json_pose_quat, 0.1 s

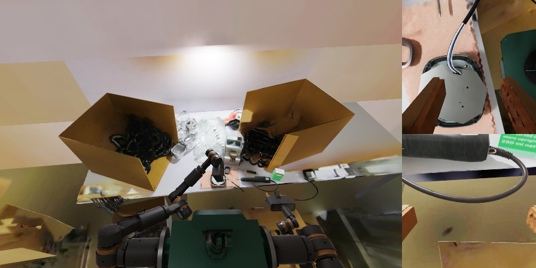R 360 -431 50, 79 0 -61, 0 -100 0, 72. L 456 -98 128, -4 -34 -94, -99 16 -1, 35. Camera -108 50 1204, 66 -1 -75, -2 -100 -1
{"right": {"position": [0.360, -0.431, 0.050], "rotation": [0.001, 0.899, -0.002, 0.439], "gripper": 0.072}, "left": {"position": [0.456, -0.098, 0.128], "rotation": [0.130, 0.638, -0.750, 0.118], "gripper": 0.035}}

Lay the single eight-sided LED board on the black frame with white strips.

{"right": {"position": [0.360, -0.431, 0.051]}, "left": {"position": [0.433, -0.081, 0.133], "rotation": [0.132, 0.639, -0.749, 0.117], "gripper": 0.033}}
